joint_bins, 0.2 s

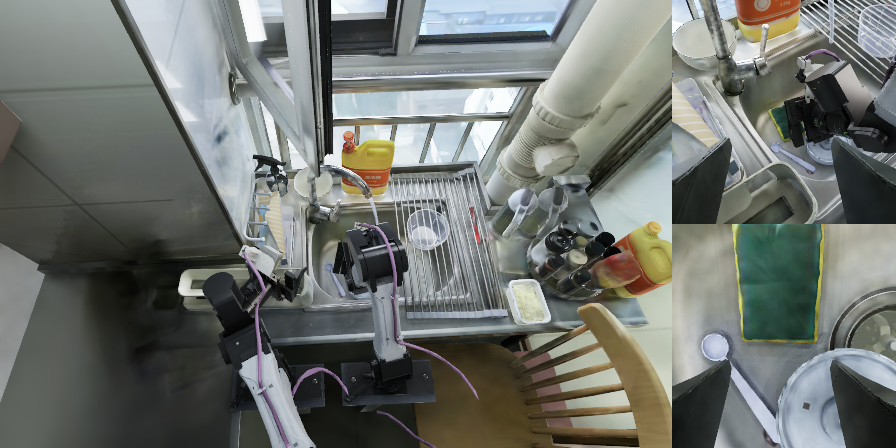R joints 12 127 35 43 7 22, 365 -65 -124, 67 2 -74, -15 -97 -17, 71. L joints 27 31 27 -14 61 15, 232 91 209, 81 -57 -14, -58 -82 1, 69. Camera -114 -4 982, 50 -2 -87, -4 -100 0

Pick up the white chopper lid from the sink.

123 109 128 92 124 115 190 128 128 128 128 128 128 207
